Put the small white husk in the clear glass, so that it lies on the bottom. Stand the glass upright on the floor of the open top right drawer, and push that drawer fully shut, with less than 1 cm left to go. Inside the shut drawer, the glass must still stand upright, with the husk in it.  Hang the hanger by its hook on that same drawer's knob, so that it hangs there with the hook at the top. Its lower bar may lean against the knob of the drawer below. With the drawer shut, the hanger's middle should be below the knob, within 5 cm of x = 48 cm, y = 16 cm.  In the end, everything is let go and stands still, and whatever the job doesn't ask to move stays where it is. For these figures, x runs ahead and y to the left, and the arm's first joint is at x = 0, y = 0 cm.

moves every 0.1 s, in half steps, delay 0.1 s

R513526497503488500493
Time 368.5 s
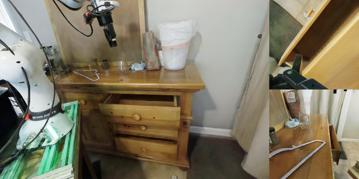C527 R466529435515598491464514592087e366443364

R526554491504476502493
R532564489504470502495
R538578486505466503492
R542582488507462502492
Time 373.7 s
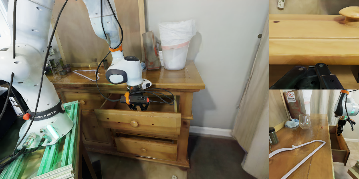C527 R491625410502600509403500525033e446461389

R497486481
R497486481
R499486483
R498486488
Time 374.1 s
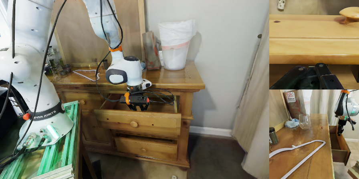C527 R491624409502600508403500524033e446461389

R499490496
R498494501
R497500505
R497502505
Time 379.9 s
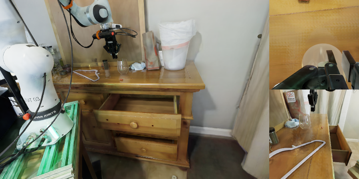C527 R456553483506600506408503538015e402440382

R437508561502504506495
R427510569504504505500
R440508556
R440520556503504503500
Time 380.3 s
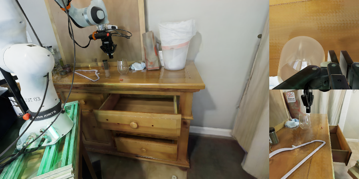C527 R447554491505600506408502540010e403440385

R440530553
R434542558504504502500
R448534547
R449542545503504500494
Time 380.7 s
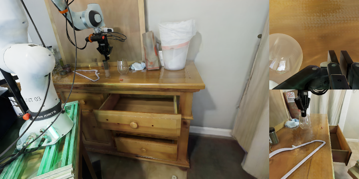C527 R439558498504600508409500542010e403442390

R449546545502504499494
R442554549
R451544541502502499500
R448548541503502500500
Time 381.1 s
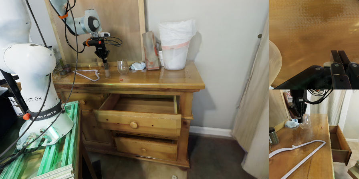C527 R431564503504600508410500544004e404444395

R448550544504504499500
R445552544504504499490
R451544538
R456540535
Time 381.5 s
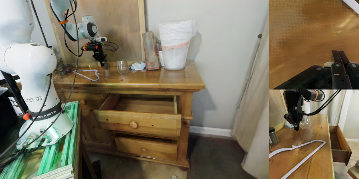C527 R424572508505599509411500546001e405446401

R463534534
R468530530502502499500
R471526527
R474522525
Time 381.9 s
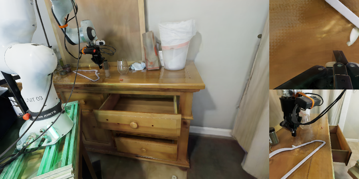C527 R419577511505599509412500547000e405449406

R477518522
R480514520
R481514518
R482512515
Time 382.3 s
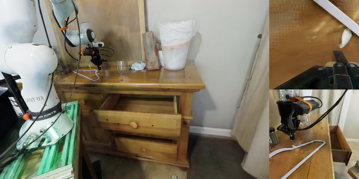C527 R416580513505599509412500548000e405450409

R482514515502500499500
R485510513
R489506512
R492502509
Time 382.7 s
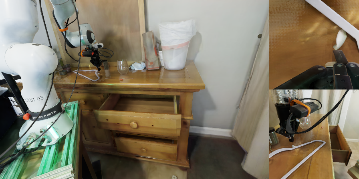C527 R414582514505599510412500548000e405451411

R494500508
R495500507
R495500507
R497500505
R498502504
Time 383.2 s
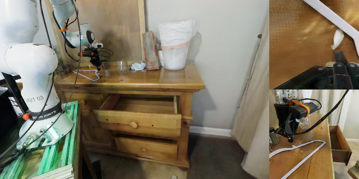C527 R414582515505599510412500548000e405452411

hold
hold
hold
hold
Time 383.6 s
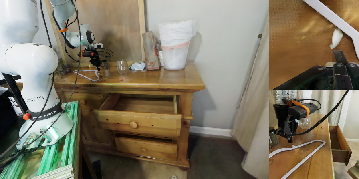C527 R414582515506599510412500548000e405452412

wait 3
R492504494
R484508487
R486508486
R488508486
R494514487
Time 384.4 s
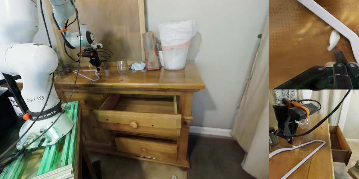C527 R412583516506599510412500548000e405452412

R498518488
R500522487
R500524487
R498522488
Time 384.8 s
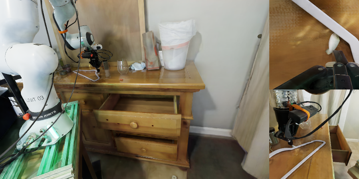C527 R412585515506599510412500548000e405453413

R498522488
R498520488
R498514488
R498514488
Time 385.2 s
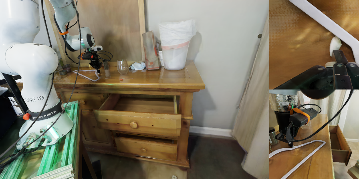C527 R412587515506599510412500548000e405453414

R498514488
R498514488
R498514488
R500514487
R500514487
R500514487
R506514492
R514514498
R521514503
R526512509
R530512514
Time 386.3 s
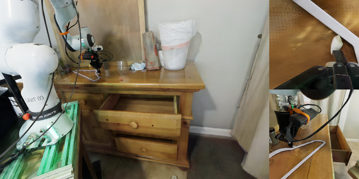C527 R413587516506599511412500548000e405454414

R533510517
R532508520
R534508521
R526508515
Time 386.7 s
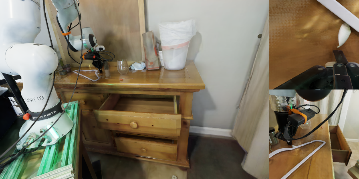C527 R417587518507599512413500549000e406455416

R518508509
R507488499
R499470493496496501500
R494464487491498505514
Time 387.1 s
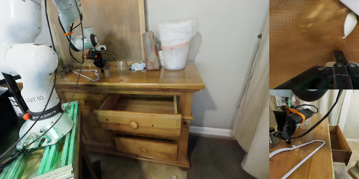C527 R419587520507599512413500549000e407456416

R488458479488500510514
R487460475485502513529
R485464470484504516520
R485470473484504516518
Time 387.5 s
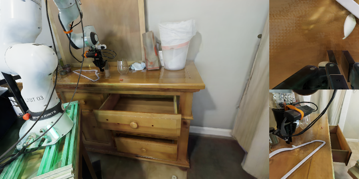C527 R419585518505600506413501549017e407456416

R485474479489502512511
R486476486494500508500
R487478490496500508500
R487480490498498507500
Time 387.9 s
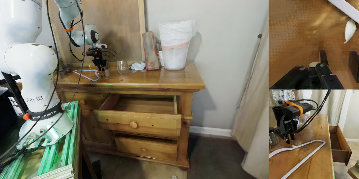C527 R418584516502600501414501551032e408455416

R488480492498500507500
R491482492
R495484494
R498490494
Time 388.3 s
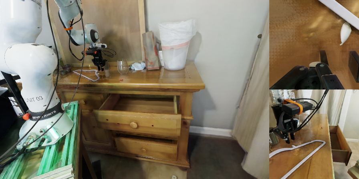C527 R417583516500600500414499551032e408455415

R499496496
R499502496
R499504496
R499504496
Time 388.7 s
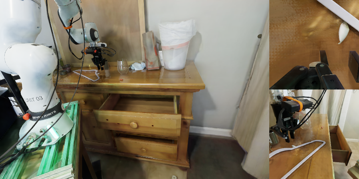C527 R417581516499600500414499551032e408454414

R499504496
R500502497
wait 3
R490504498500494500500
R479510494500488500500
R481510496500490500500
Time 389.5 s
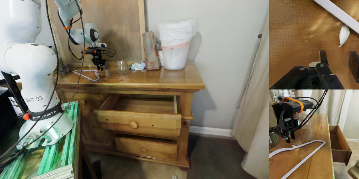C527 R416582515499600500413499550032e408454414

R487506498503494500500
R496512501
R500518503
R503516503
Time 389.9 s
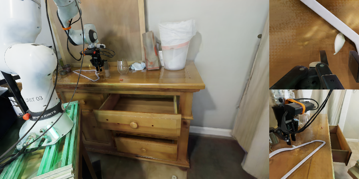C527 R414583514498600499412499547032e408454414

R504520505
R504522507
R505524509
R503526510
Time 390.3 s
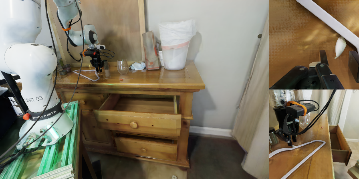C527 R414585513498600500412498547032e408454414

R505528512
R506528513
R506530513
R507526512
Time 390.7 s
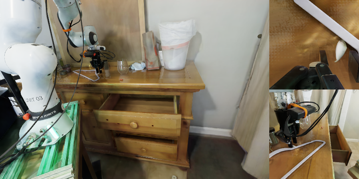C527 R413586513498600500412498547032e408455415

R507522512
R507518512
R507514512
R507514512
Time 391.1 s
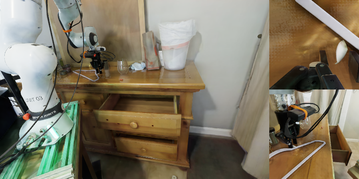C527 R413588513497600500412498547032e408455416

R507514512
R507514512
R508514509
R508514509
R506514508
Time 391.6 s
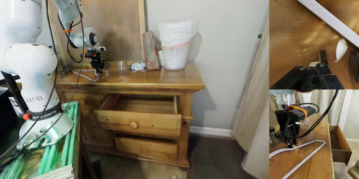C527 R413588514498600501412498547032e408455416

R505514506
R497508500497506497500
R492500494497512497500
R488500489497512497500
R484498484497510497500
R483498480497506497500
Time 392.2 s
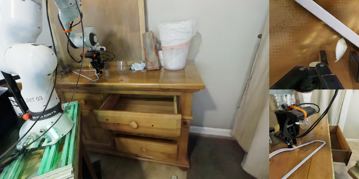C527 R413588514498600501413498549032e408455416

R479498476497506497500
R482498476497504497500
R485498479
R487498482
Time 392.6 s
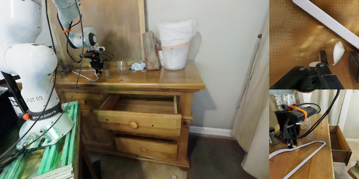C527 R412588513498600501414498550032e408455415

R489498483
R490498485
R490498485
R493498485
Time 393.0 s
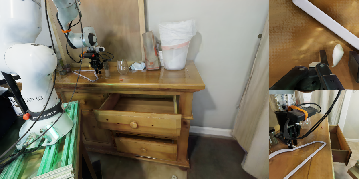C527 R412588512498600500414498551032e408455415

R494498487
R495498488
R497498490
R499498493
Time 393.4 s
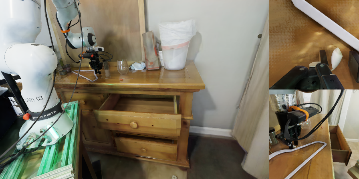C527 R411588511499600500414499551032e407454415

R502498496
hold
hold
hold
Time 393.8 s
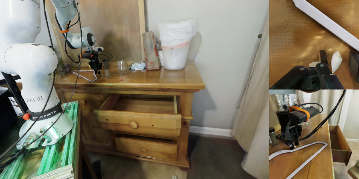C527 R410588510499600500414499552032e407454414

R503498500
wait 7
R498504501
R497508500
R497508500
R497508500
R497508500
R497508500
R497508500
R497508500
R497508500
R497508500
R497508500
R498506501
R498506501500500500468
R498506501500500500468
R500506500500502500471
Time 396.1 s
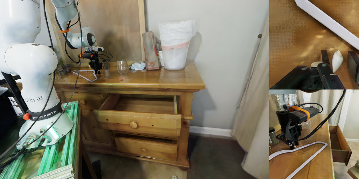C527 R410587511500600500414500551024e406454414

R502506499500502500480
R504504499500502500488
R504504499500500500488
R504504499500500500488
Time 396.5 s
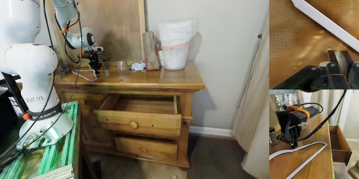C527 R410587511500600500414500552012e406453414

R504506499
R504506499
R504504499
R504506499
R504504499
R504504499
R504506499
R504504499
R504504499
R504506499
R504504499
R504504499
R510474497
R519442495500496500490
R539402491500492500490
R555368488501486502490
R562346487501484502490
R561340485501482504490
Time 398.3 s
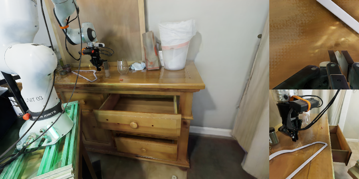C527 R417578509502600499413502549012e406450409

R562348484502482506490
R565360484502480509490
R569390486502480509490
R571416488502482509490
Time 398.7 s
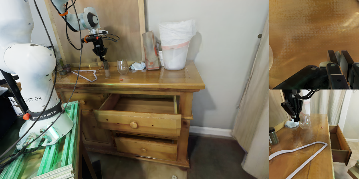C527 R430558505504600499410504543012e405445399

R569436489502482509490
R570456490502484509490
R574466492503484510490
R576472494503484510490
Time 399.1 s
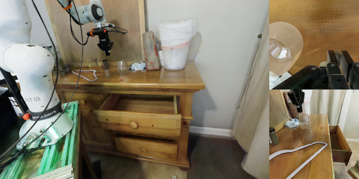C527 R443550501504600498407504537012e406444395

R579478494505484509490
R576484496504482507490
R568488500504484507490
R552490509505486509490
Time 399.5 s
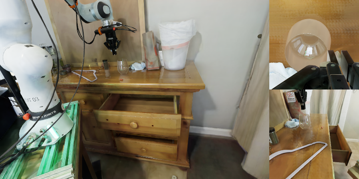C527 R456549496504600498405504531012e409444394

R536504514505488509490
R522514520505490509490
R515518524505492509490
R513518528506494508490
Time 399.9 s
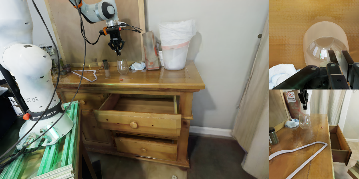C527 R463551494503600497404504527012e411444394

R513514531508496506490
R513510531508496506490
R512506529508496506490
R513506528508496506490
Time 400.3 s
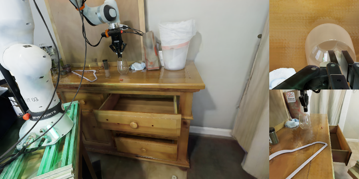C527 R465555493502600496404503527012e412445396

R513506528510496505490
R512502529508494504490
R506498529508494504490
R503494529507496505490
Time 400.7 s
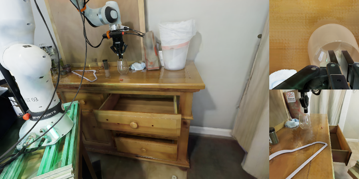C527 R466557493502600496404503527012e413446397

R503490529507496505490
R503490529508496504490
R503490529508496504490
R501492526507496505490
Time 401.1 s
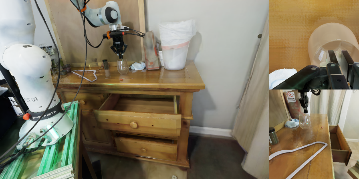C527 R466557494502600497404503526012e413446397

R500496518504498505490
R499498511
R497500505
hold
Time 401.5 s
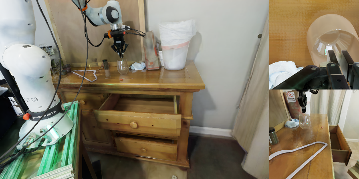C527 R467556497500600500403500525012e414447398

R496500498
R497498497
R499498496
R499498496
R499498496
R499498496
R499498496
R499498496
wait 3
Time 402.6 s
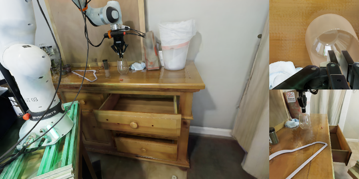C527 R466556497500600499403500525012e415447398

R497516500
R494532500
R494534500
R496544501
R500546503
R501546504
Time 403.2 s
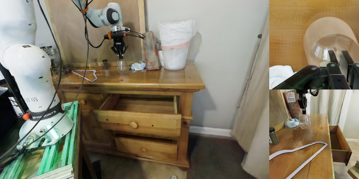C527 R466559496499600498403499525012e415447399

R501536504
R503532503
R503530503
R503528503
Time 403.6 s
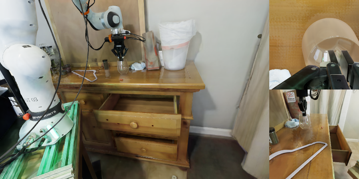C527 R465563497498600498403499525012e416448401

R504530502
R504532502
R504532502
R504526502
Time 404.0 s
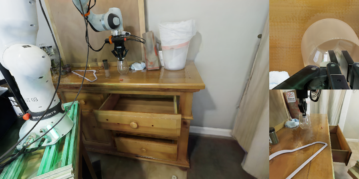C527 R465566497498600498403498525012e417449401

R504520502
R504516502503500495514
R503514500503500495508
R503512497502500496508
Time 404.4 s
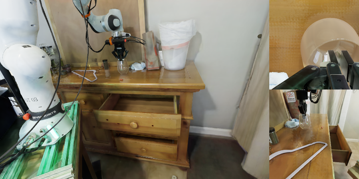C527 R465567497498600499403498525016e417449402

R503508497
R503504497
hold
hold
